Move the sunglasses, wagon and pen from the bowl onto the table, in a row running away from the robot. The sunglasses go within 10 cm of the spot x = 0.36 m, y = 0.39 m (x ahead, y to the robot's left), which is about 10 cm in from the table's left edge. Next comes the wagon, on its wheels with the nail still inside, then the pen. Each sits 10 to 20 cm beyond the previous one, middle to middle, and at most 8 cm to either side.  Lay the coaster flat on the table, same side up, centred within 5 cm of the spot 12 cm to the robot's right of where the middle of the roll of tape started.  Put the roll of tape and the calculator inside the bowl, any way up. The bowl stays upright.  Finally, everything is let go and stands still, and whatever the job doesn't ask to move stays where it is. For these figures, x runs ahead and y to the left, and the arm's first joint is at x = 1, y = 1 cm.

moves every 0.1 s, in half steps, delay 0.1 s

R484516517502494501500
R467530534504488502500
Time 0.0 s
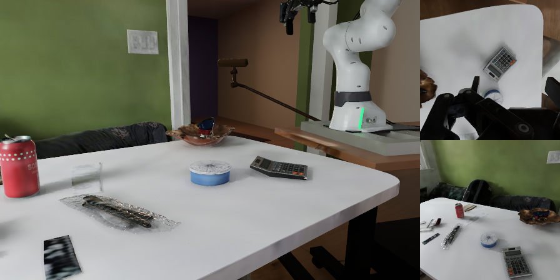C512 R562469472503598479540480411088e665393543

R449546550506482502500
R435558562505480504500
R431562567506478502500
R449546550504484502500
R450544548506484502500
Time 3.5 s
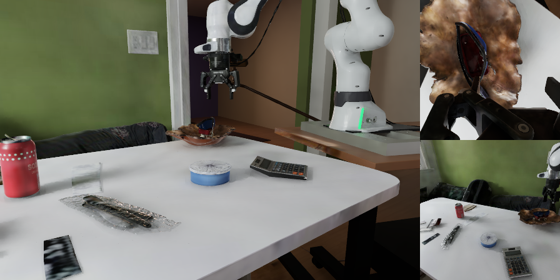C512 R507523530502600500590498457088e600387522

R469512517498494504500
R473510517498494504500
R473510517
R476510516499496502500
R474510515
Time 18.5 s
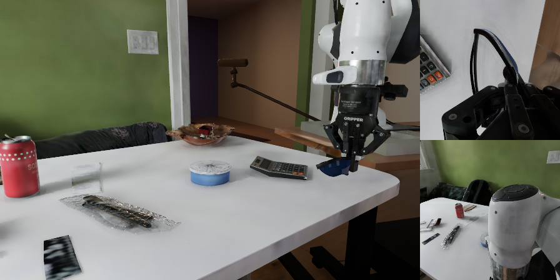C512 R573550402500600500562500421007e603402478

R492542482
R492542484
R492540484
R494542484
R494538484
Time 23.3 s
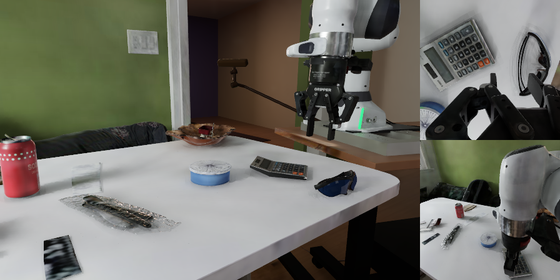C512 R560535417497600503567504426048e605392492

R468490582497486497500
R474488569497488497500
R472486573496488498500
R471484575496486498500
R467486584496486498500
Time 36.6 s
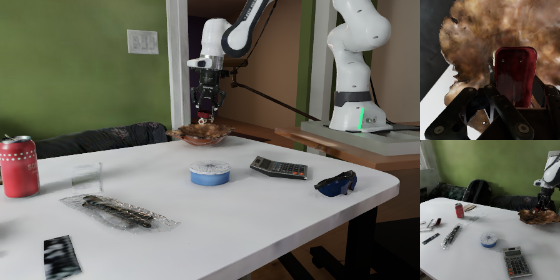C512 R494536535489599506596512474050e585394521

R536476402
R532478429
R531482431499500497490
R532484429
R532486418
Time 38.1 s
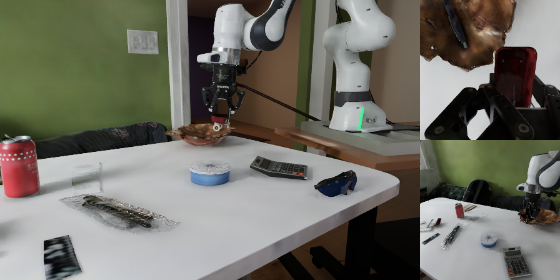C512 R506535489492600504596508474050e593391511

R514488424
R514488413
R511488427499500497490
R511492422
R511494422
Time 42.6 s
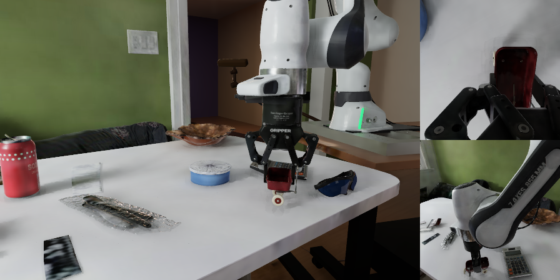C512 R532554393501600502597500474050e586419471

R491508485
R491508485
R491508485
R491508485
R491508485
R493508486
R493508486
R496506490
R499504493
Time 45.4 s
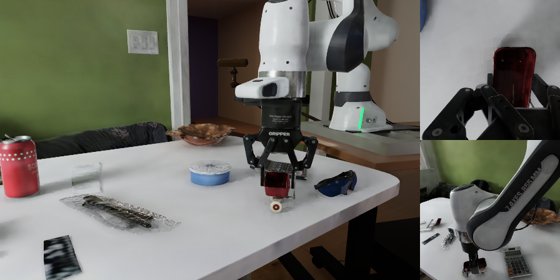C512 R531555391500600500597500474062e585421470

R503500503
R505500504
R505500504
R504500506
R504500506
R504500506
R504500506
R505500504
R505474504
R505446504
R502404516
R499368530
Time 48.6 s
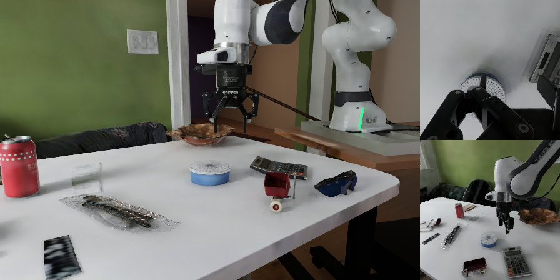C512 R510537443499600502600501490072e585400497

R497488581495492496500
R491488589494490498500
R496488572494492498500
R496488578496492498500
R496488578496492498500
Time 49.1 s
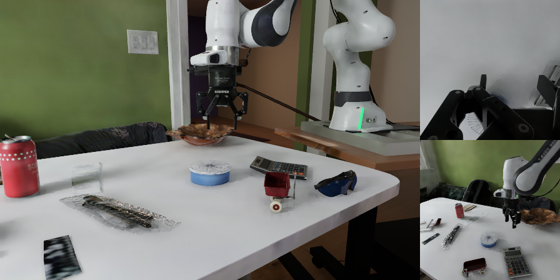C512 R505537456499600502600501495072e584399502

R492490588496490498500
R497488570496492498500
R496488576496492498500
R496488578494492498500
R492490588494490498500
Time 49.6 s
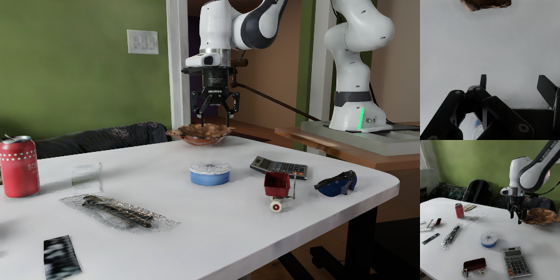C512 R501538469500600502600501499072e583398506

R497490570494494498500
R495490574496494498500
R493490575496492500500
R491490585496490500500
R496490568496492500500
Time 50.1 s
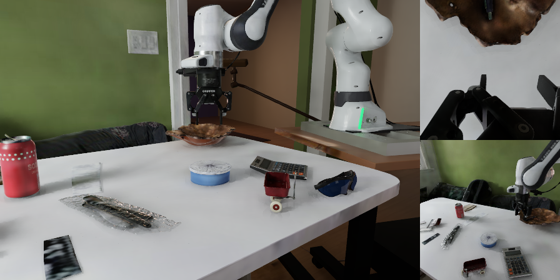C512 R497538482500600502600500503072e582398510

R494490571494492498500
R494492573494492498500
R490492582494490498500
R492492566496494498500
R490494567496494498500
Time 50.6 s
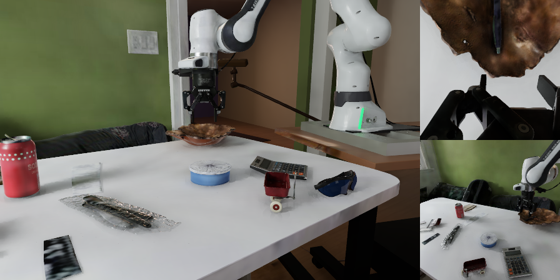C512 R492538498500600502600500508072e581398515

R488494560496492498500
R486494559494492498500
R483496556494492498500
R486496544494494498500
R487498536494496498500
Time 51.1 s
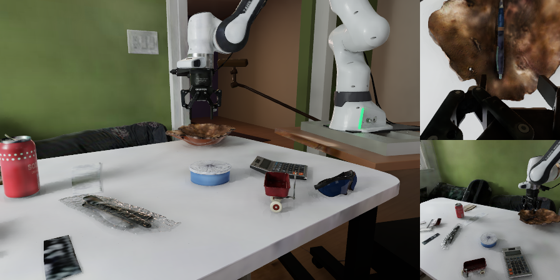C512 R489537509499600502599501512072e580398519

R491500527495496496500
R493502523495496496500
R493502521495496496500
R494502519495496496500
R494502519495496496500
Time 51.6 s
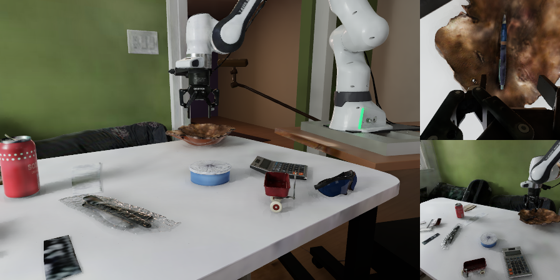C512 R488537515499600502599501513072e580398520

R494502519495496496500
R496502516495496496500
R496502509495498496500
R498500504
hold
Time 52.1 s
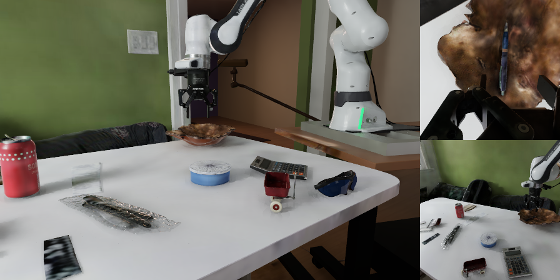C512 R487537517499600502599501515072e579399521

hold
hold
R502524501495498496471
R500548504497498497471
R498568504499498497471
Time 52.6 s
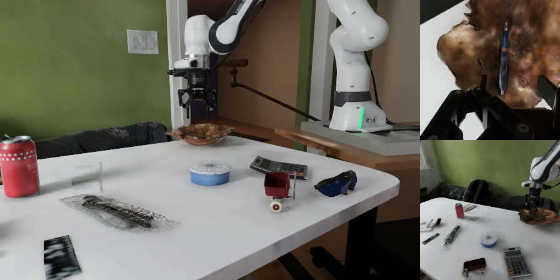C512 R487538518500600500599500515063e578399521

R495574502500498500487
R491568501
R492552499
R492538499
R492526499
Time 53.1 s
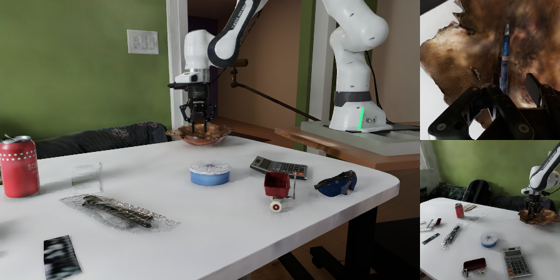C512 R487550518501600500599498515042e572405521

R492520499
R492518499
R494520498
R494522498
R494522498
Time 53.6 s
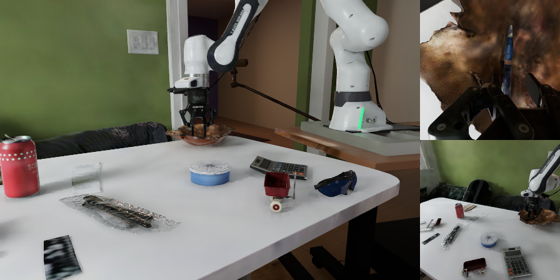C512 R487554518501600500599499515042e569407521

R494516498
R494510498
R494504498
R494500498
hold
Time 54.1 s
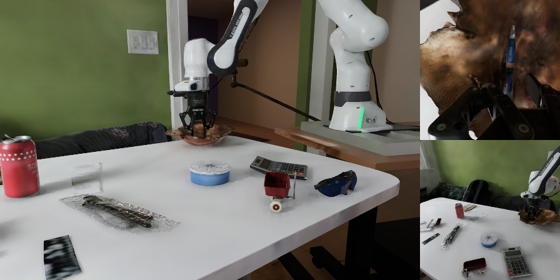C512 R487556518501600500599499515042e568409521

hold
hold
hold
hold
hold
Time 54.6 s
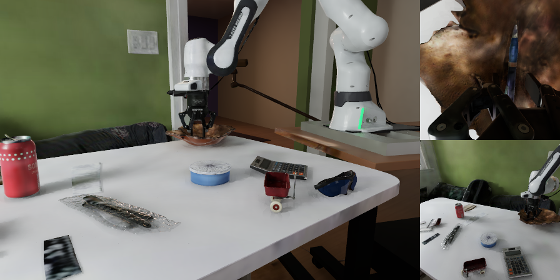C512 R486556518500600500599500516042e568409521

hold
hold
R502502501500500500460
R502502501500500500460
R502500501500500500460
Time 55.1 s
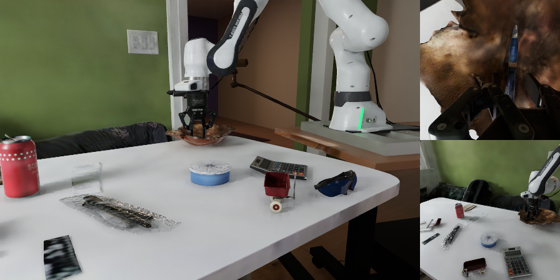C512 R486556518500600500599500516033e568409521

R502500501500500500475
R502500501500500500490
R502500501500500500491
R502500501500500500491
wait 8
R503472499
R503446499
R503402499
R504364500
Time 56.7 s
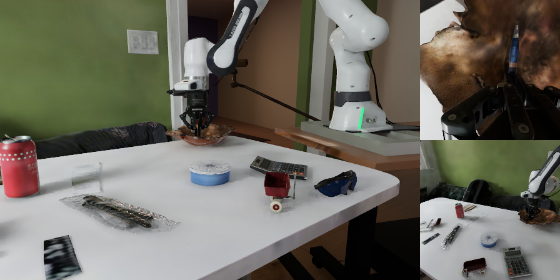C512 R486554518499600500599501516009e569408521

R511380500
R514412502
R521454502
R523484503
R518496503
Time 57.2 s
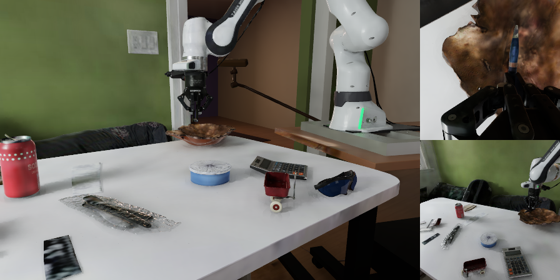C512 R484539518499600499599502516009e577401521

R514494504
R509492504
R507490503
R507490503
R507490503
R507490503
R507490503
R506490502
R506490502
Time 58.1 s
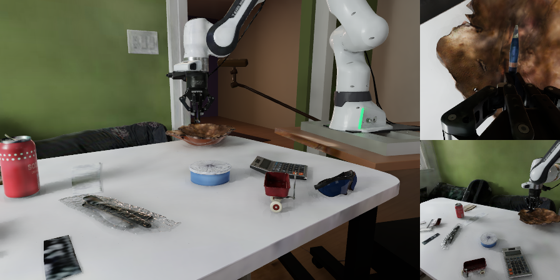C512 R486540518500600499599500516009e577400521

R504492502
R504494502
R504496502
R504496502
R504496502
R503498503
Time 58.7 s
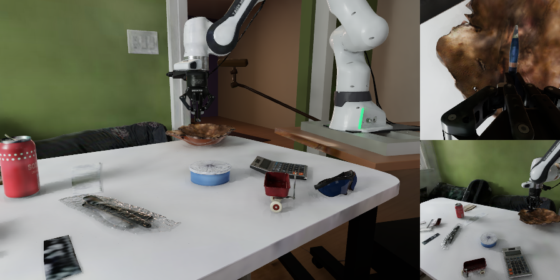C512 R486539518500600499599500516009e577400521

hold
hold
hold
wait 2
R501496472
R503492441
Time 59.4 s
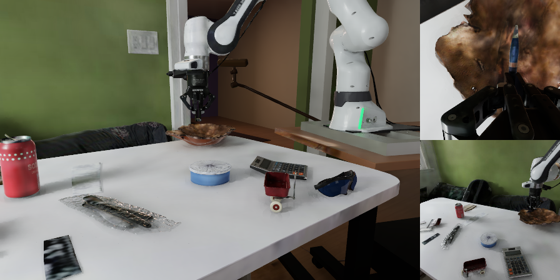C512 R487538518500600500599500516009e578399521

R506490414
R507488395
R507488388
R507490416
R504494422
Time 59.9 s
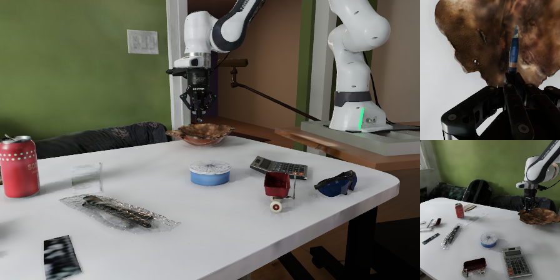C512 R488537503500600500599500516009e579399517

R502496421502500501491
R501498409
R498498421
R497500414
R493502413
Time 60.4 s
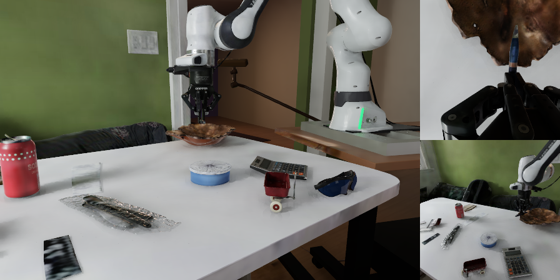C512 R491536489499600502599500517009e581399512

R492504404
R489506417
R488510413501502498491
R486514410
R486518399
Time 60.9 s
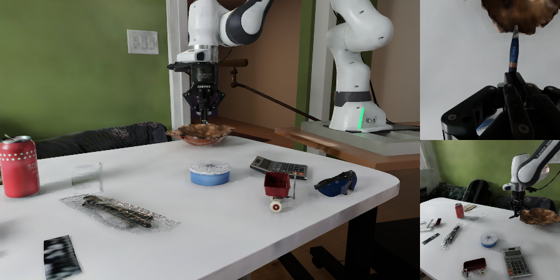C512 R493534475499600502599500517009e581399508

R484520413
R486520408
R485520405
R486518397501502498491
R485518411
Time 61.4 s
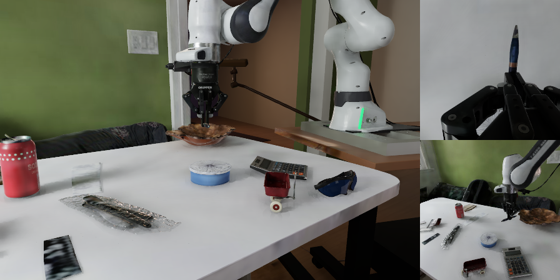C512 R494535461499600503599500517009e580402503

R486518408
R486520403
R487520395500502500491
R486520410
R488520404
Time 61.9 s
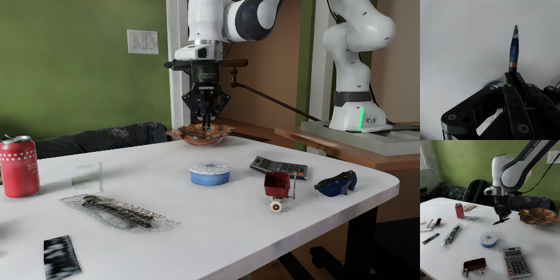C512 R495535446499600504599500517009e579405497

R489520402
R489520391501502498491
R488520408
R489522402
R489524400
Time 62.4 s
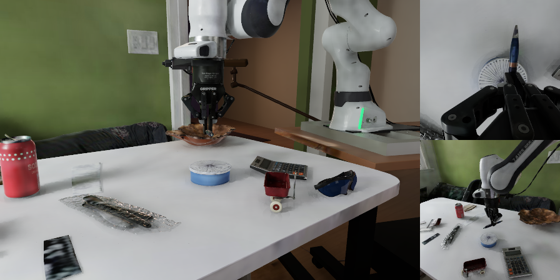C512 R496535433499600504599501516009e578409492

R491522392
R489522407
R490522403501500498491
R490524398
R492524388
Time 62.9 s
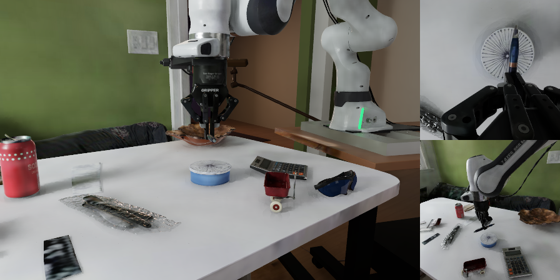C512 R497535417499600505599500517009e577416485

R490524403
R491528401
R492530399
R491530390501502498491
R492530406
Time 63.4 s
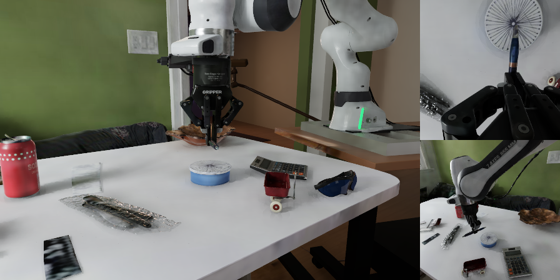C512 R497535404499600506599500517009e576423478

R493550408
R490570414
R490576424
R489588439
R489590454
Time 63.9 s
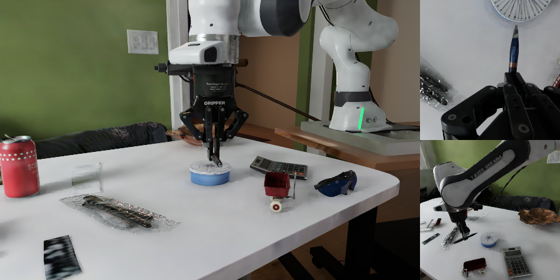C512 R498541389499600508598500517009e574438470

R490586466
R491574475
R491562479
R493552480
R494546482
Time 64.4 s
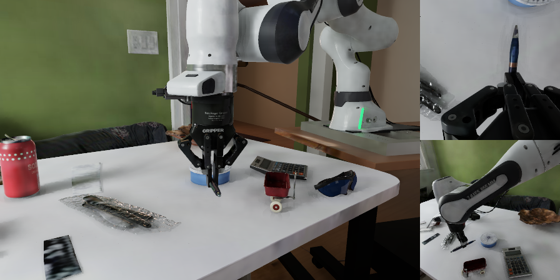C512 R498552386499600508598499517009e573449467

R496542483
R498542484
R497542486
R497542486
R497540486
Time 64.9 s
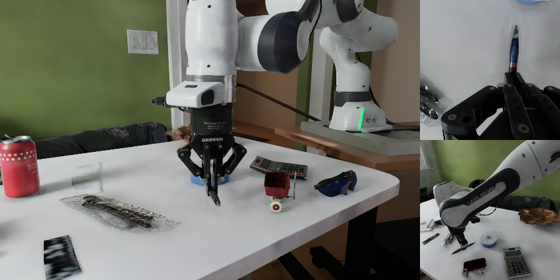C512 R498556386499600508599499517009e573453467

R495534485
R495528485
R495524485
R497522486
R497522486
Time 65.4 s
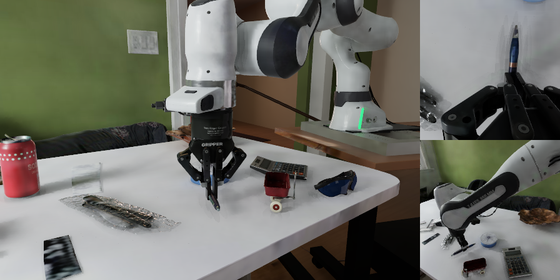C512 R497558386499600508599499517009e573455466

R497522486
R497522486
R499524487
R499524487
R499524487
R499524487
R498524488
R498524488
R498524488
R498524488
R498524488
R498522488
R498516488
R498508488
R499502491
R499498491
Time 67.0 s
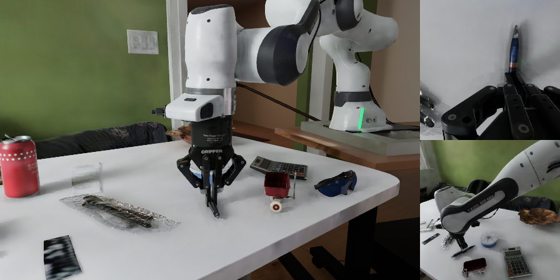C512 R497561385499600508599500517009e573458466

R500498494
R502498494
R502498494
R502498496
R502498496
R503498497
R503500497
R503500497
R503500497
R503498497
R502498496498502499536
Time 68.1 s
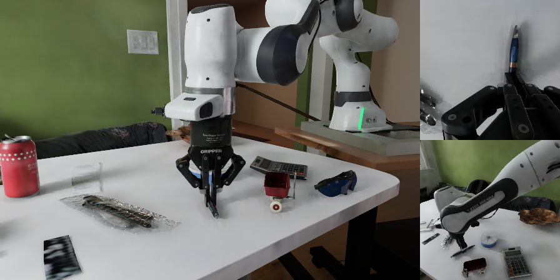C512 R497561384499600507599500517009e573459466

R502498496498502499536
R502498496498502499536
R502498496498500499525
R502498496498500499512
R502498496
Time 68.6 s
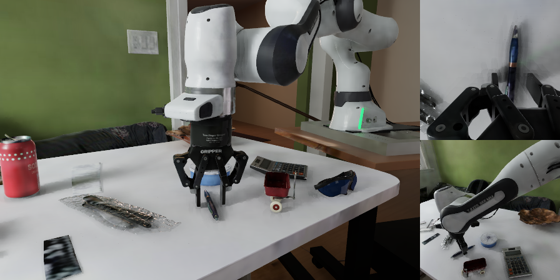C512 R497561384499600507599500516045e573459466

R502498496
R502498496
R502498496
R503498497
R503498497
hold
R502470501
R502442501
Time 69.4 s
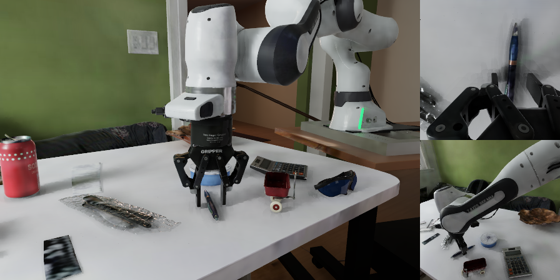C512 R497561384499600507599500516045e573459466

R503398503
R505362509
R516364530502496496500
R527382550502490494500
R537422574503476493500
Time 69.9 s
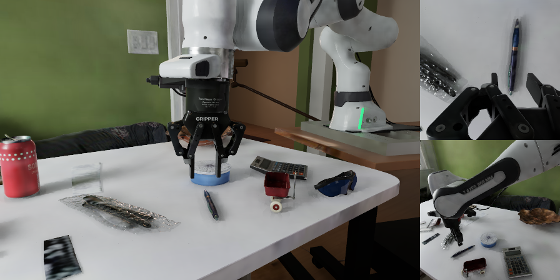C512 R494544381496600504599503516045e573450467

R542456591502460490500
R542484606499450491500
R545500616499446493500
R542502597500458494500
R544500592500462494500
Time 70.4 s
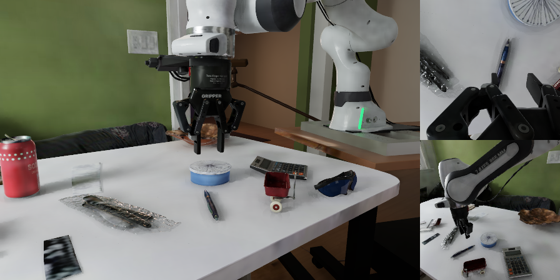C512 R497537392498600502593501537045e574431474

R544496583500464496500
R540494577499464497500
R534494570499470497500
R531494565499474497500
R528492557501478498500
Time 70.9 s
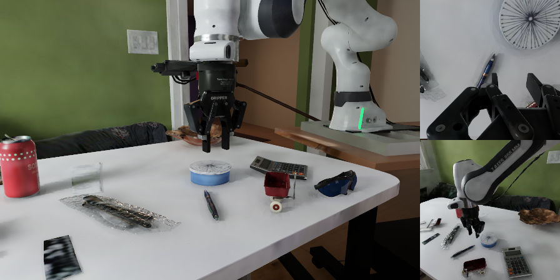C512 R500538402499600501585501553045e574422481

R526494552501480498500
R525494549501482498500
R522494546499482497500
R521494548499482497500
R519492547499482497500
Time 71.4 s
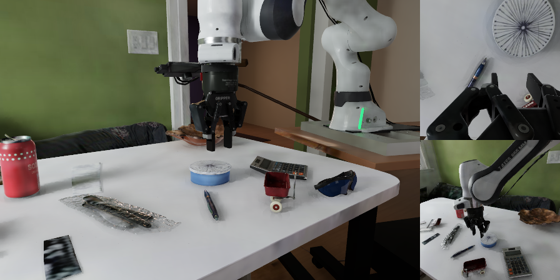C512 R502539406499600500579500561045e574419484

R519492543501486498500
R518490536501490498500
R517490531501492498500
R515490526500494500500
R515492526
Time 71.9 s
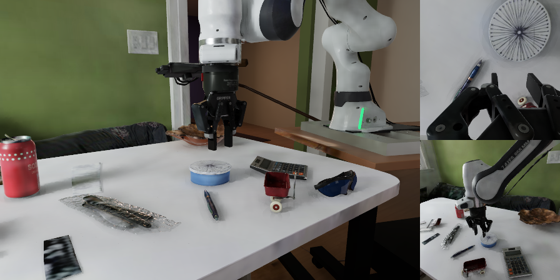C512 R503539409500600500577500564045e574417485

R515492528
R515492528
R513492527
R513490527
R513490527
R513492527
R513492527
R513492527
R513492527
R513492527
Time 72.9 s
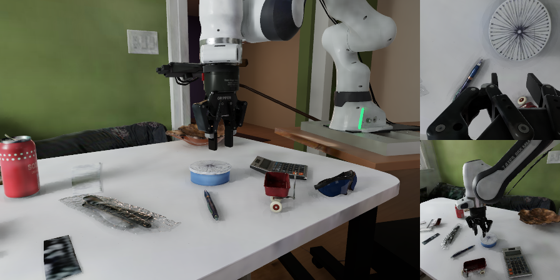C512 R503539409500600499577501564045e575417486

R513492527
R513496521
R510500513
R508504506
R506506502
